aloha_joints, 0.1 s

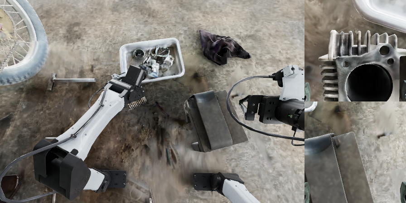R joints -12 77 98 -83 -6 -11, 277 -295 324, 48 1 -88, 0 -100 -1, 98. L joints -23 106 80 -52 -16 -48, 378 145 105, 30 18 -94, 46 -89 -2, 97. Camera 157 3 726, 30 5 -95, 1 -100 -5
[-0.399, 1.845, 1.399, -0.906, -0.284, -0.843, 0.99, -0.215, 1.339, 1.718, -1.453, -0.110, -0.186, 1.00]

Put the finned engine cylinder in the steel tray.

[-0.401, 1.883, 1.406, -0.914, -0.282, -0.845, 1.00, -0.215, 1.339, 1.718, -1.453, -0.110, -0.186, 1.00]
